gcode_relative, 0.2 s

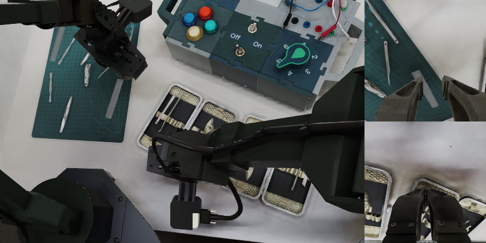R 112 106 15, 5 6 -100, 3 100 6, 0. L 303 260 56, -4 2 -100, -58 -81 1, 22. Camera -4 -1 712, 28 19 -94, 5 -98 -18

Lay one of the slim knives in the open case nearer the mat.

T2 G91 G1 X13.1 Y16.4 Z-1.2 A-0.1 B-0.5 C-1.1 S23.2
